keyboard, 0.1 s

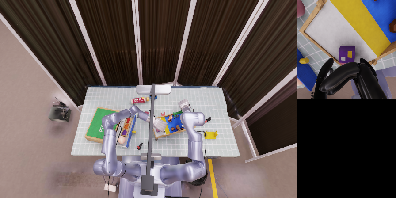R 278 1159 573, -6 96 -27, -20 26 94, 20, tips -27 95 105, -49 112 132, -43 80 79, -55 82 65, -70 76 55. L 74 1222 449, -20 97 -12, 88 12 -46, 56, tips 30 85 123, 51 127 140, 44 69 83, 55 73 67, 70 70 57. Camera 1348, -1 86 51, 100 1 0

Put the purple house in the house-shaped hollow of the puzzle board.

R> x20 L> f2 x3
